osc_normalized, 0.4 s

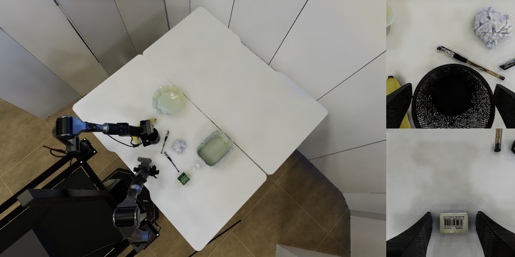R 235 -29 14, 32 29 -90, 67 -74 0, 51. L 371 92 92, 47 -27 -84, -50 -87 0, 98. Camera 332 -308 1364, 18 20 -96, 76 -65 1

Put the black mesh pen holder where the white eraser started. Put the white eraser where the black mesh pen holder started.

[0.063, -0.030, 0.173, -0.008, 0.003, -0.029, -0.03, -0.145, 0.057, 0.142, 0.004, 0.002, -0.011, -1.00]
